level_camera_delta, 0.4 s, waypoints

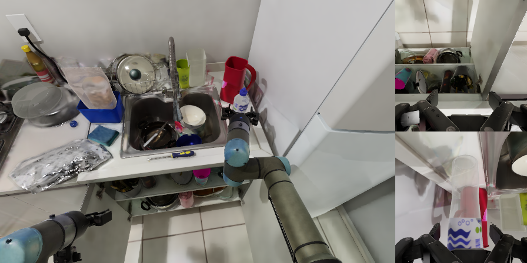R 179 629 583, 20 31 93, -98 0 21, 87. L -339 684 166, -4 89 45, -99 0 -11, 88. Camera 1106, 0 81 59, 100 0 0

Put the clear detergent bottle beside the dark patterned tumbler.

R502501514500500500501
